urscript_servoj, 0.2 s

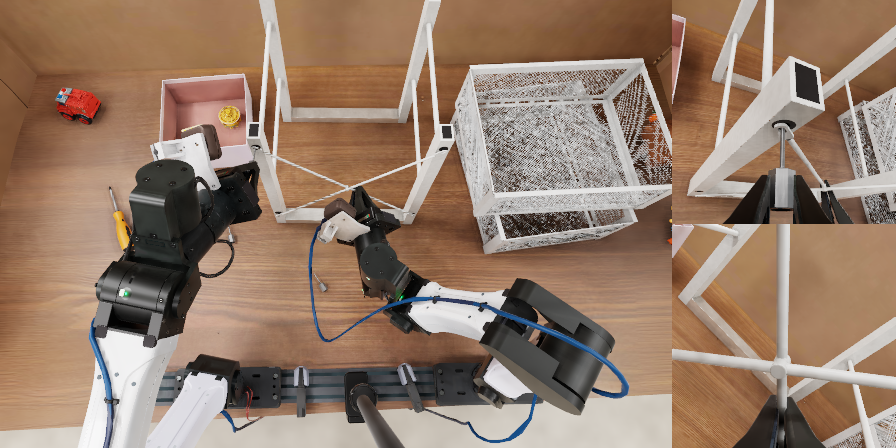R joints 53 95 31 58 44 -41, 334 -5 178, 99 14 -8, 16 -69 71, 4. L joints -12 56 68 -42 9 -29, 298 164 343, 81 -33 -49, -4 -86 50, 12. Camera 19 47 893, 33 -1 -94, -2 -100 0
servoj([0.9272, 1.6651, 0.5354, 1.0107, 0.7681, -0.7115]) # right
rq_move(244) # right
servoj([-0.2102, 0.9810, 1.1845, -0.7292, 0.1501, -0.5111]) # left
rq_move(222) # left

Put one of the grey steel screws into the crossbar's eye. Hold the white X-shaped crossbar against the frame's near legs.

rq_move(255) # right
servoj([-0.2085, 0.9928, 1.1843, -0.7223, 0.1567, -0.5061]) # left
rq_move(255) # left
